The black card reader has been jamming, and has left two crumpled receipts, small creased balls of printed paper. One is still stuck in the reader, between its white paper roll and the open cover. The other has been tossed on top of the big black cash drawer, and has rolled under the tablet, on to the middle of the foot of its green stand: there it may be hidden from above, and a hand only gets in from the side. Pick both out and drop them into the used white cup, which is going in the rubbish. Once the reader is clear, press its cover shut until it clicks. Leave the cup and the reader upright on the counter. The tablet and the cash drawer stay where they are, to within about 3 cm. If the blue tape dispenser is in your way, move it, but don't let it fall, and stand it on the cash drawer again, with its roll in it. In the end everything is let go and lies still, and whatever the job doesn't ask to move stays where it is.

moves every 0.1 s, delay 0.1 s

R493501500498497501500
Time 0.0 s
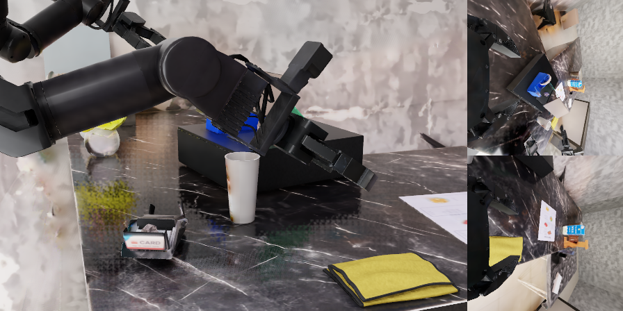C515 R551571467576558529536500407103e421530425 L457538637577558473468498405104e370522580

R486502500497495502500
R475503499494491504494
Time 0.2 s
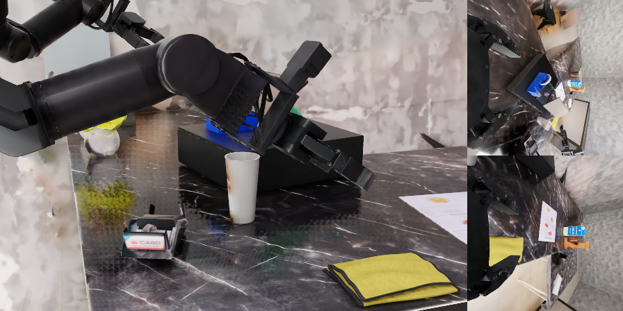C515 R550571467575559530537500407103e421530425 L457538637577558473468498405104e370522580

R467504499492489506494e498494463
R465503498491488505491e499491459
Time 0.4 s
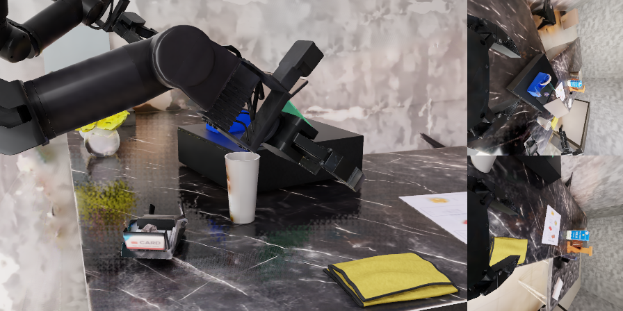C515 R543572467570563533544497410101e420529419 L457538637577558473468498405104e370522580

R465504498491486505494
R463505501492486506492
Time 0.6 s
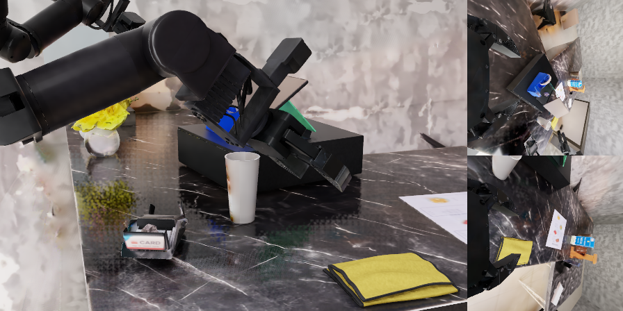C515 R538572466567567534550494414098e420528412 L457538637577558473468498405104e370522580

R464504499491487506495
R464504500491486506493
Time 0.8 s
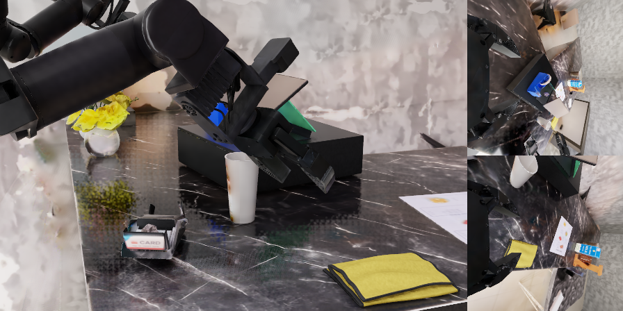C515 R529573466558573536561491421093e421525405 L457538637577558473468498405104e370522580

R464504500491486506495
R465503500491486506492
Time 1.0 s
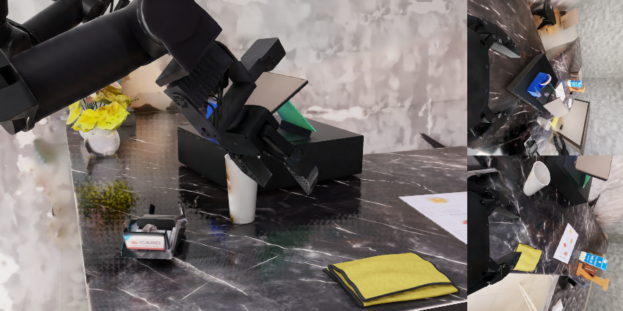C515 R522574466551578537568489428089e422523400 L457538637577558473468498405104e370522580

R465502501492486506494
R466502500491486506492
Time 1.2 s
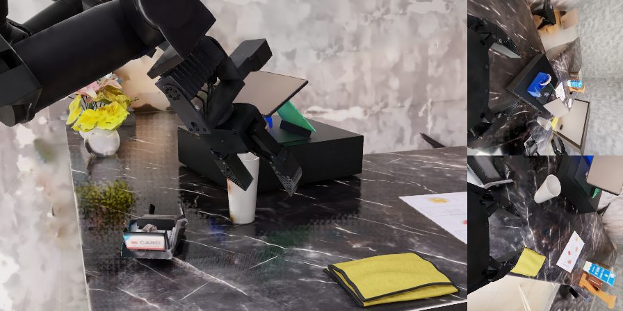C515 R516575466546581537574489434086e423521396 L457538637577558473468498405104e370522580

R465503499491486506495
R466502500491486506493
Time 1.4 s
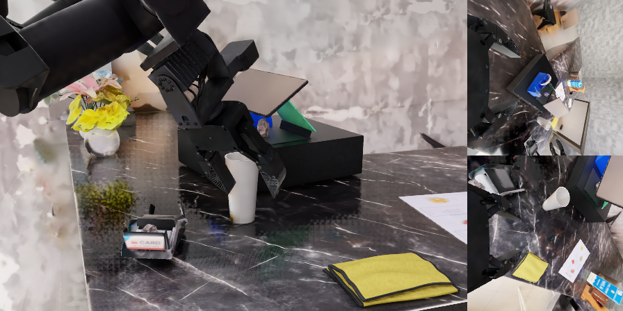C515 R509576465538585536580488442082e425518392 L457538637577558473468498405104e370522580

R465503499491486506495
R466503500492486506492
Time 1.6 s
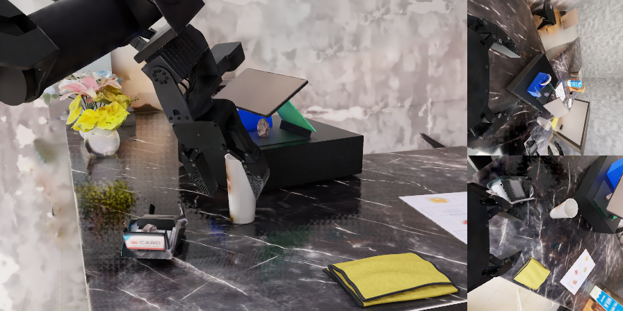C515 R500576465529590533588489453078e429514389 L457538637577558473468498405104e370522580

R465503499492486506494
R465503499491486505492
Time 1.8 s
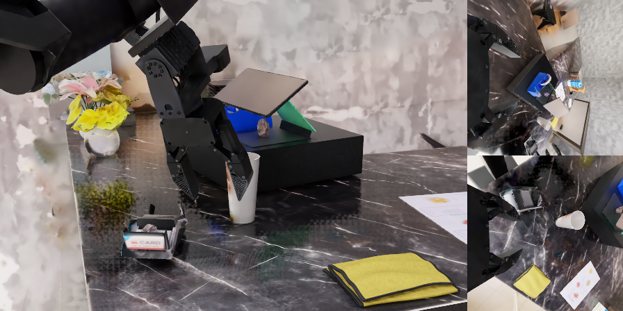C515 R493577465522593530592491462074e432510386 L457538637577558473468498405104e370522580

R465502499491487505495
R469502500493488505493
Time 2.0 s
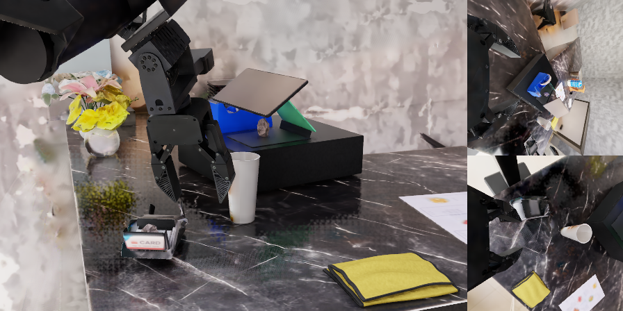C515 R487578464517595527595492470071e435508385 L457538637577558473468498405104e370522580

R475501500494490504495
R480502499495492504500
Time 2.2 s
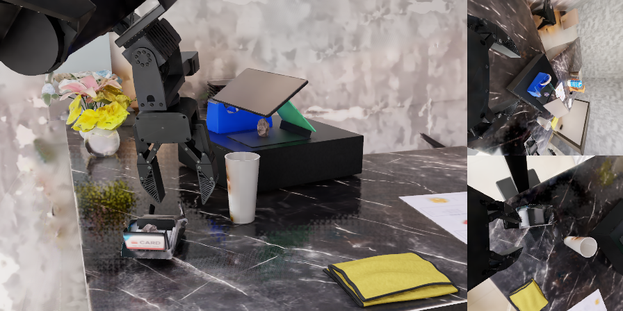C515 R479578464510597522598495480066e438505385 L457538637577558473468498405104e370522580

R489500500497495502500
R491500499497496501495
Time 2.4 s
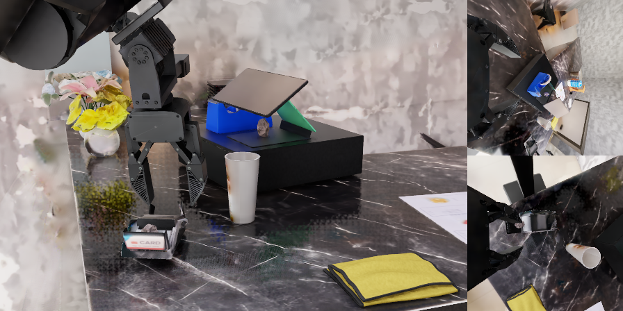C515 R476579464507598520599496484065e440504386 L457538637577558473468498405104e370522580

R489501499497496502495
R489501499497496502500
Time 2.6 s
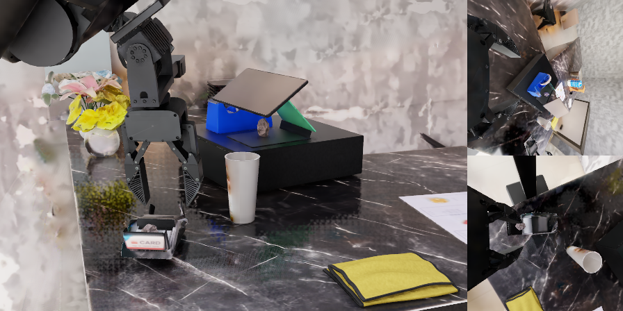C515 R473579464505598518599498488062e442503386 L457538637577558473468498405104e370522580

R494500498498497500500
R496500498498497500500
